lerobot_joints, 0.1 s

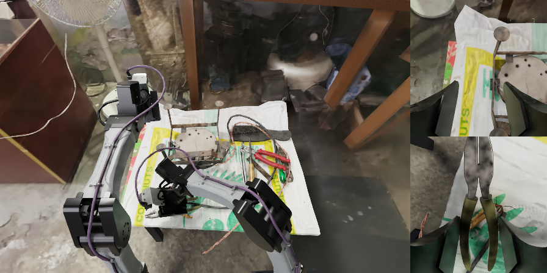R joints 50 117 87 -40 -24 -51, 246 140 55, -12 49 -86, 96 27 2, 51. L joints -2 104 101 -25 -2 -2, 527 219 287, 88 1 -47, 2 -100 1, 60. Camera -50 15 854, 62 -1 -78, -3 -100 -2
{"right_j1.pos": 50.3, "right_j2.pos": 117.3, "right_j3.pos": 86.5, "right_j4.pos": -39.7, "right_j5.pos": -24.4, "right_j6.pos": -51.4, "right_grip.pos": 58, "left_j1.pos": -1.8, "left_j2.pos": 103.6, "left_j3.pos": 100.5, "left_j4.pos": -25.4, "left_j5.pos": -2.4, "left_j6.pos": -1.7, "left_grip.pos": 69}

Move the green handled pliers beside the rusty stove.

{"right_j1.pos": 50.2, "right_j2.pos": 119.6, "right_j3.pos": 85.2, "right_j4.pos": -39.2, "right_j5.pos": -22.4, "right_j6.pos": -50.7, "right_grip.pos": 10, "left_j1.pos": -1.8, "left_j2.pos": 103.6, "left_j3.pos": 100.5, "left_j4.pos": -25.4, "left_j5.pos": -2.4, "left_j6.pos": -1.7, "left_grip.pos": 69}
